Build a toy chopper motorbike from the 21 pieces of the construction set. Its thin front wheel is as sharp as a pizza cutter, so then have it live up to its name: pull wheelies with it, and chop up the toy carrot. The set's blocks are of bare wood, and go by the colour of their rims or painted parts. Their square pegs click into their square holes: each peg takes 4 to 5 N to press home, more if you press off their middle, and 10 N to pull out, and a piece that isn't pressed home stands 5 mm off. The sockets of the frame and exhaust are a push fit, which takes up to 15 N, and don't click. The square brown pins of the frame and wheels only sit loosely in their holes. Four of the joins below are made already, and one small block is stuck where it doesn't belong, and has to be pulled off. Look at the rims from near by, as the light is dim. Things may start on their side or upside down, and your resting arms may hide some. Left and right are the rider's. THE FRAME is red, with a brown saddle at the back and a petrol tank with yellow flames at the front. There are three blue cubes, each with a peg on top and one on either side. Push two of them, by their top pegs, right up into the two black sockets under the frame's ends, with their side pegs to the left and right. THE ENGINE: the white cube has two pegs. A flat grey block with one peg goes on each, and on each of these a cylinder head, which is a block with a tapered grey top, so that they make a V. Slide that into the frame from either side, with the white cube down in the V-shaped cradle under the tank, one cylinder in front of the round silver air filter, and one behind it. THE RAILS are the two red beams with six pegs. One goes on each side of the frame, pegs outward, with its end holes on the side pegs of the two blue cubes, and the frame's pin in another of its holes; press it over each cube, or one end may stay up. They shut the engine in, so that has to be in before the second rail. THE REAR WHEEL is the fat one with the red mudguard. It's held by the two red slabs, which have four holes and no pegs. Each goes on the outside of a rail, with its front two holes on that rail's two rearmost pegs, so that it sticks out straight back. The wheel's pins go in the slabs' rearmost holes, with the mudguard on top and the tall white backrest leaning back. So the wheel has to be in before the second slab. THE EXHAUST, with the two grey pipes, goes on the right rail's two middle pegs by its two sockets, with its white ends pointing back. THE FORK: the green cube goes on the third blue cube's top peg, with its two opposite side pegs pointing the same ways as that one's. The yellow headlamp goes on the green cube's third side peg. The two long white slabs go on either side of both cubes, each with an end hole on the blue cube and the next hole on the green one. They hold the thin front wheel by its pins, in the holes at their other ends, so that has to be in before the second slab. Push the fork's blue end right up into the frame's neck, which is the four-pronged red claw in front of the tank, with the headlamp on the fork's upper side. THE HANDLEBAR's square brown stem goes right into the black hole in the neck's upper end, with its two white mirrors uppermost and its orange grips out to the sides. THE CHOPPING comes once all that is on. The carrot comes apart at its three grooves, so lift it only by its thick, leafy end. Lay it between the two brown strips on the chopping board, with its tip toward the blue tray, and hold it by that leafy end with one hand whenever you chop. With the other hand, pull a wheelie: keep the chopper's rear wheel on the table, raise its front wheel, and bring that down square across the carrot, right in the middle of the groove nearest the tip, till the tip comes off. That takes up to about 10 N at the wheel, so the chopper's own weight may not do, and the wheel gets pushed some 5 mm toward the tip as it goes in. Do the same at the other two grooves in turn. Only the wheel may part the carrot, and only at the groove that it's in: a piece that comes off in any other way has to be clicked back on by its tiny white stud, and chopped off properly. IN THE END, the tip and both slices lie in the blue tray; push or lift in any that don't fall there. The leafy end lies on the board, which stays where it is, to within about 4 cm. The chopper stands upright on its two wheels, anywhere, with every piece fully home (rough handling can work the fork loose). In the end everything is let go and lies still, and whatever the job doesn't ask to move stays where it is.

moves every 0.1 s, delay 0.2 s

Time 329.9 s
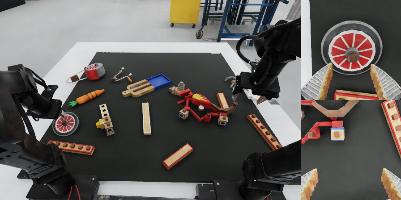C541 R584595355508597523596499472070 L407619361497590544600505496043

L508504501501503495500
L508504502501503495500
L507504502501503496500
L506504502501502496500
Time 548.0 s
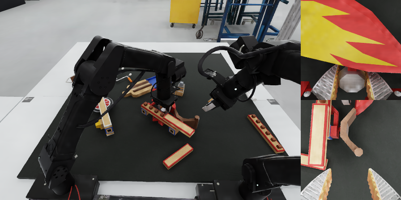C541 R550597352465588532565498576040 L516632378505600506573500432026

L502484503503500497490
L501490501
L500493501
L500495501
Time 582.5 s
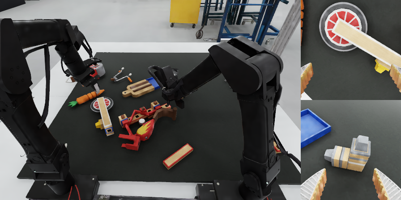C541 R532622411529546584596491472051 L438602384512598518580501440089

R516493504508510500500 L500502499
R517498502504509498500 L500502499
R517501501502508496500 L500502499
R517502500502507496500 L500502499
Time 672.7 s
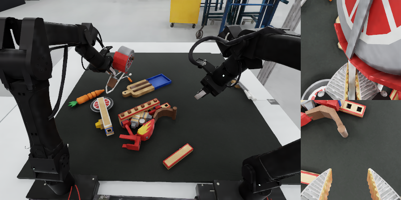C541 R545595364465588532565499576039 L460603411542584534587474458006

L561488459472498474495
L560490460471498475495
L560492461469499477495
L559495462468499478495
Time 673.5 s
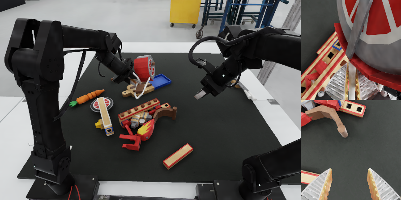C541 R545595364465588532565499576039 L491603392570572498571430492006

L553485467467499484495
L551484468468499485495
L540484475474500487495
L532484482480501489495
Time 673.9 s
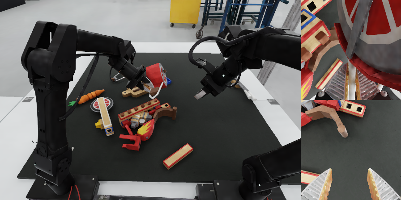C541 R545595364465588532565499576039 L505604383577561479564425518006

L522484490488501490495
L515484494493502491495
L512484495497502491495
L511485496498503492495
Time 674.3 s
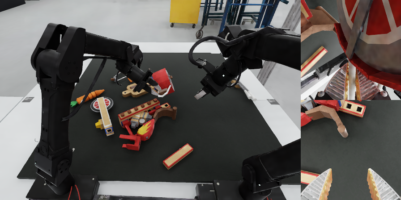C541 R545595364465588532565499576039 L511604378579554471561428534006

R498499500497502503500 L511486496499503492495
R495499501494505506500 L510486495499504492495
R490496502487511514500 L510487495499504492495
R484497501479517520500 L510487495500504492495
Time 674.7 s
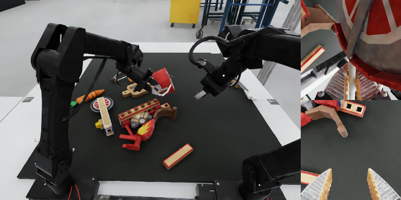C541 R545594365464588532566499575039 L512603379580552471560429536006

R480498500470521525500 L510488495500504492495
R476499497464524528500 L510488495500504493495
R475497496460525529500 L510488495500504493495
R474496494458526530500 L510488495500504493495
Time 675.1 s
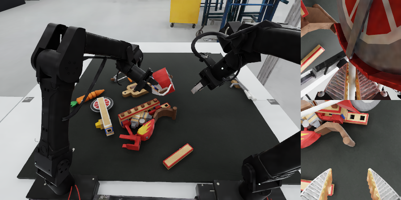C541 R541592368452584525575525561039 L512603379580552471560428536006

R474494494456525529500 L510488495500504492495
R474493493455525528500 L510488495500504493495
R474492494453524527500 L509489495500503493495
R474492494451523526500 L508490496500503494495
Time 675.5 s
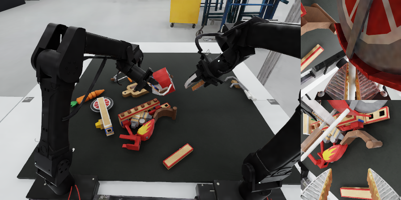C541 R535590369435575511575561527039 L512603378580551470559428536006

R476492496452522525500 L507491496500503494495
R477492496452520524500 L507491496500503494495
R482492496460516519500 L507491496500503494495
R486493497467512515500 L507491496500503495495
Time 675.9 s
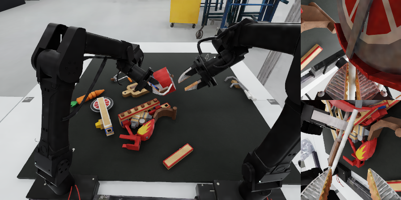C541 R528588369420560500559579484039 L513602378581551470559427536006

R491495497477507510500 L507491496500503495495
R494498498484504507500 L507491496500503495495
R496501497488502505500 L507492496500503495495
R497503497489502504500 L507492496500503495495
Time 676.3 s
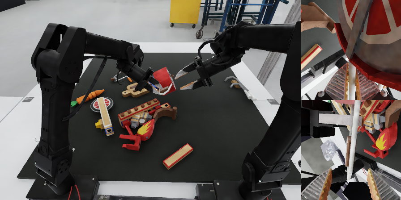C541 R526585369414551497549580464039 L513602378581551470559427535006

R497504497490501503500 L505493496500503495495
R497504497491501503500 L504494497500502496495
R498505497491501503500 L504495498500502496495
R498505497492500503500 L504495498500502496495
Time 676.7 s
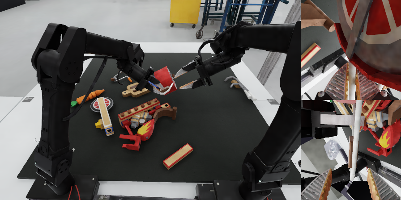C541 R525585369414550497548579462039 L513601378581550469558427535006

R498505497492500502500 L504495498500502496495
R498505497492500502500 L503495498500502496495
R498505497492500502500 L503495498500502497495
R498505497492500502500 L503495498500502497495
R498505497492500502500 L503495498500502497495
R498505497492500502500 L503496497500502497495
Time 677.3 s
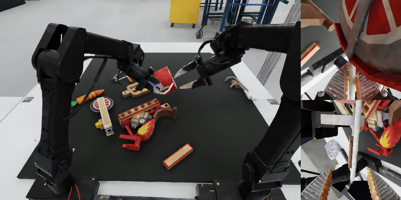C541 R525585369413550497547579462039 L514601378581549469558426535006

R498505497492500502500 L503496497500502497495
R498504498493500502500 L503497497500502497495
R499502498495500502500 L503497498500502497495
R499499498 L502497498500502497495
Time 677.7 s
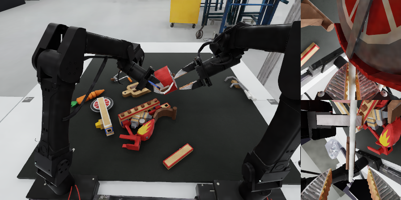C541 R525586369413549495547578459039 L514601378582549469557426535006

L502497497
L502496497
L502496497
L502497497
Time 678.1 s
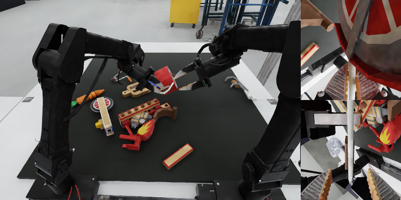C541 R525586368413548494546578457039 L514601378582548469557426535006

L502497497
L502497497
L502497497
R498502500 L502497497
R495503501 L502497498
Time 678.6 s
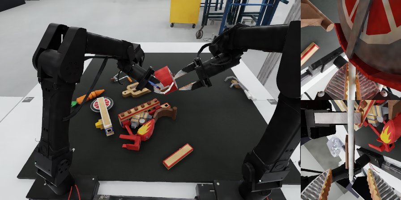C541 R525586368412548493546578456039 L514601378582548469557426535006

R489507501501501499500 L501498498
R482510501
R477514501503500499500
R477513500504500499500
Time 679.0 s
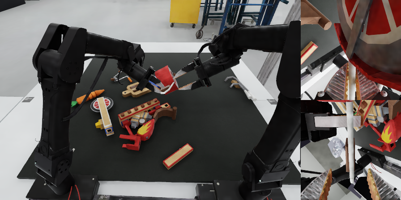C541 R523587369412547494545577454039 L514600378582547468556425534006

R484509502505500499500
R487507502506501499500
R488507502507501499500
R488508500506500498500
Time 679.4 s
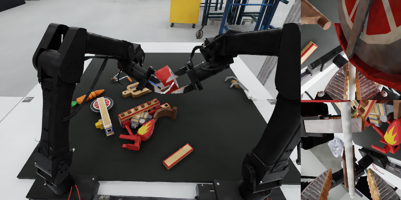C541 R518590369412547493544576452039 L514600378582547468556424534006

R489505500507500498500
R490504500507501498500
R491506500506501498500
R493505499506501497500
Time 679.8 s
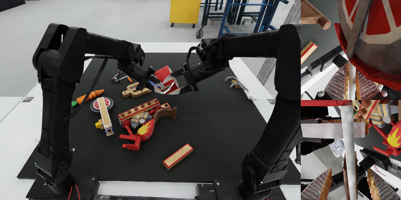C541 R515591369412546492544576452039 L514600378582547468556424534006

R494503500507500497500
R495504500507500497500
R496504499507500497500
R497504499507500497500
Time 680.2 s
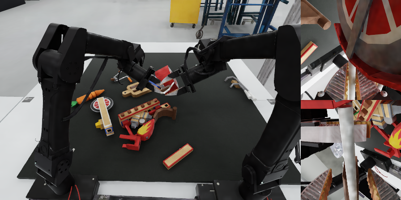C541 R513592369412546492544576452039 L514600378582547468556424534006

R498504499507500497500
R499503499507500497500
R499503499506500497500
R499503498506500498500
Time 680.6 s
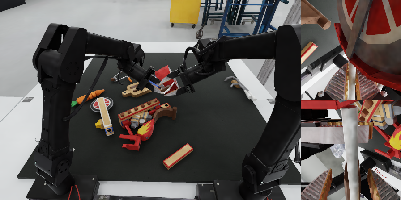C541 R512592369412546493544576452039 L514600378582547468556424534006

R499503498506500498500
R499503498506500498500
R499503498506500498500
R499502499506500498500
R499501499506500498500
R499500500506500498500
R499500500506500498500
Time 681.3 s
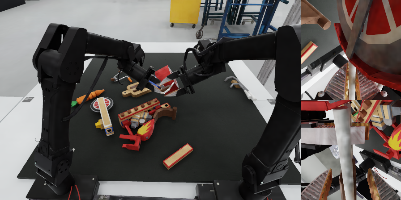C541 R512593369412546493544576453039 L514600378582547468556424534006

R499500499505500498500
R499500499505500498500
R499500499505500498500
R499500499505500498500
R499500499505500498500
R499499499504500498500
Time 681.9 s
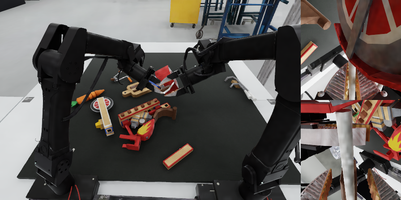C541 R512593369412547494544577453039 L514600378582546468556424534006

hold
hold
hold
hold
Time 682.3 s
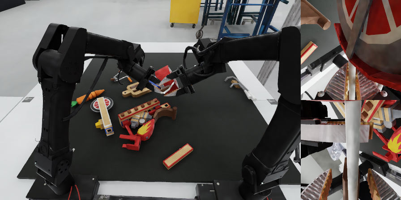C541 R512593368413548495545577456039 L514600378582546468556424534006

hold
R498502500
R497502500
R496503500
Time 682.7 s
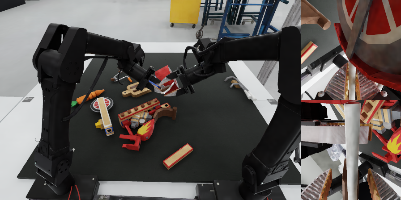C541 R512593368413549495546577456039 L514600378582546468556424534006

R495503500
R497502500
R498501501
R500500501500501501462
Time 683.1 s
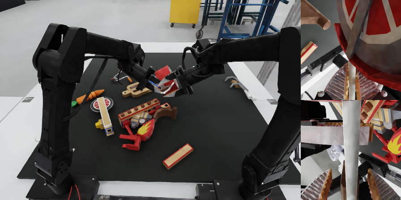C541 R510594368413549495546577456039 L514600378582546468556424534006

R500500501500501501462
R500500501500500500485
R500499501501500500489
R500499501501499501489
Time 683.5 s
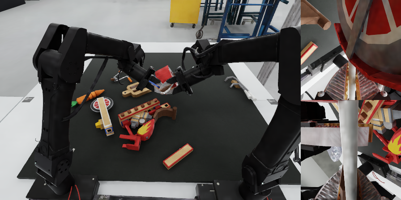C541 R510594368413549495545577455012 L514600377582547468556424533006

R500499501501499501489
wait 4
L500499500500499500525
L500499500500499500525
L500500500500499501518
L498501500
L498502499
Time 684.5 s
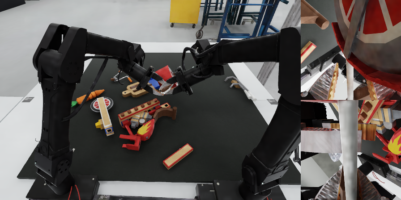C541 R510594368413549495545577455012 L515600378583545468555423533030

L498502499
L492499502
L486497504
L477492508
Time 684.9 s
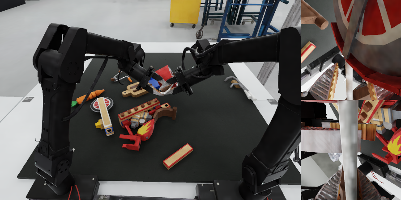C541 R510594368413549495546577456013 L515599378583545468555423533030

L470492508498500503500
L467494507496499504500
L472499503495500504500
L476505496493500505500
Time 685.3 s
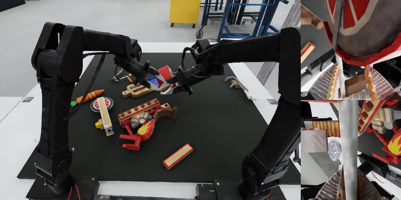C541 R510594368413548495545578457013 L510593382584545470553420528030

L480507494492501505500
L481506495493500505500
L482505497493500505500
L482506497493499505500
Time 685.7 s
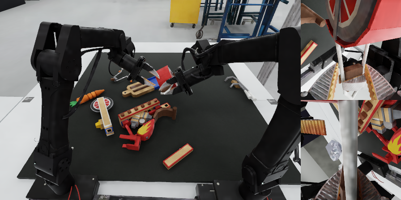C541 R510594368413548495545578456013 L506591383584545470553420528030

L483506497493499505500
L483507497493499505500
L485507497493500505500
L487509497493500505500
